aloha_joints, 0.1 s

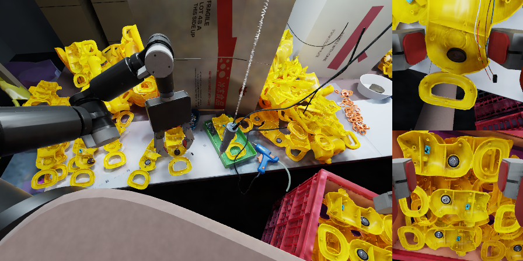R joints -26 71 -117 112 78 -146 -110, 338 -423 229, 0 0 -100, 0 -100 0, 106. L joints -139 -92 138 -81 -48 116 -107, 372 248 59, -15 -7 -99, 71 -70 -6, 56. Torso joints 29. Base. Head 22 54. Camera 72 29 691, 55 23 -81, 37 -93 -1
[-2.429, -1.611, 2.413, -1.419, -0.830, 2.025, -1.869, 0.52, -0.455, 1.236, -2.047, 1.953, 1.366, -2.550, -1.914, 1.00, 0.029, 0.000, 0.000, 0.000, 0.384, 0.943]

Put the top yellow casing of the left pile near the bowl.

[-2.445, -1.727, 2.502, -1.323, -0.779, 1.963, -1.831, 0.04, -0.455, 1.236, -2.047, 1.953, 1.366, -2.550, -1.914, 1.00, 0.029, 0.000, 0.000, -0.002, 0.383, 0.942]
